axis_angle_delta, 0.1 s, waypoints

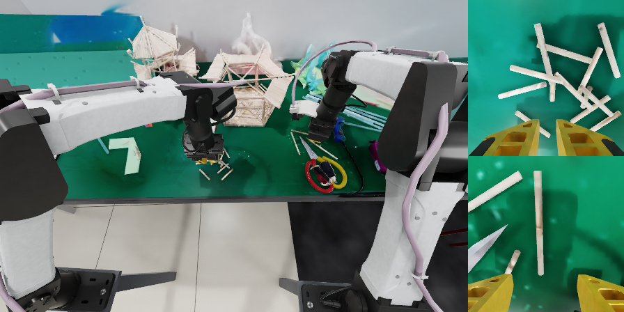R 453 -306 24, 3 3 -100, 96 -29 2, 46. L 328 26 43, -1 1 -100, 4 -100 -1, 12. Camera 60 -78 528, 50 5 -86, 5 -100 -3

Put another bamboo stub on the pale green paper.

right position: 0.5 0.0 5.0; rotation: -0.04 -1.00 0.00 5.2; gripper: 4.7
left position: 0.1 -0.6 -0.1; rotation: -0.41 -0.51 -0.76 1.4; gripper: 1.1
